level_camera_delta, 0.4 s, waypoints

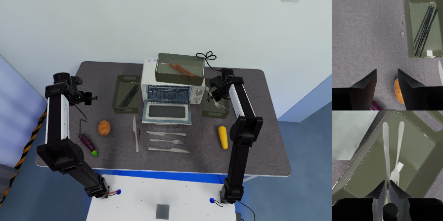R 316 837 603, -5 94 32, 88 -11 46, 6. L -391 735 503, 2 88 47, 100 0 -4, 35. Camera 939, 2 85 52, 100 -2 0

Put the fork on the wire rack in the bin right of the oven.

R500545530494505511494 L499500500500500501501
